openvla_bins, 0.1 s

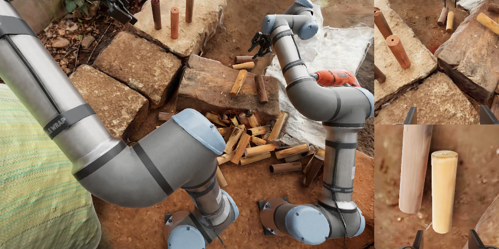R 360 -392 1069, -51 45 73, 32 89 -32, 50. L -173 -339 582, 43 4 90, 42 88 -24, 67. Camera 924, 7 -30 -95

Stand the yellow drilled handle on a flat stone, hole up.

122 133 136 128 127 130 131 128 128 128 128 128 128 196
